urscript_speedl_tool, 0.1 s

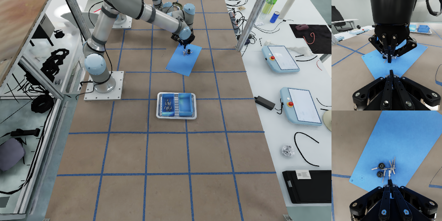R 152 966 1107, 0 100 0, -99 0 -13, 3. L 127 977 1155, 36 56 -75, -90 0 -43, 0. Camera 993, 0 88 48, 100 0 0

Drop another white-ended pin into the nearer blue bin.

speedl(in_tool([0.000, 0.000, -0.059, 0.00, 0.00, 0.00]), a=5) # right
rq_move(255) # right
speedl(in_tool([0.001, -0.005, 0.001, 0.00, 0.00, 0.00]), a=5) # left
rq_move(255) # left
